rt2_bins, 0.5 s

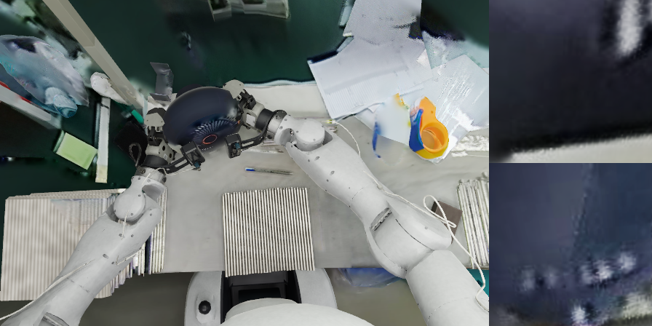R 556 81 107, 54 82 -18, 33 0 95, 121. L 506 222 106, 93 -29 -24, -30 -20 -93, 121. Camera 248 44 904, 17 -1 -99, -7 -100 0

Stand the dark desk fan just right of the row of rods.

0 124 119 128 128 128 128 0 128 112 128 128 129 123 1
